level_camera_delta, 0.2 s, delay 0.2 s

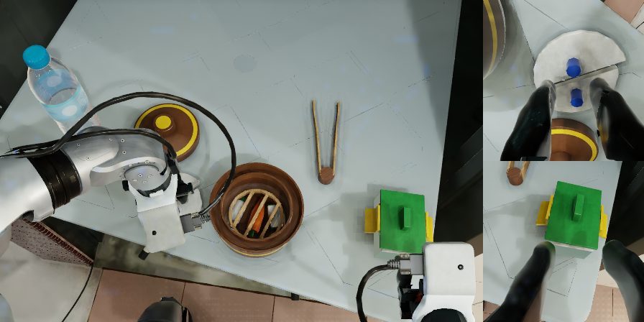R 233 566 124, 12 62 78, 99 -14 -4, 34. L -106 615 228, 6 100 4, -97 7 -24, 25. Camera 681, 0 90 44, 100 0 0

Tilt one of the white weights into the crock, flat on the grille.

R500500500500500500501 L498524503500500500501
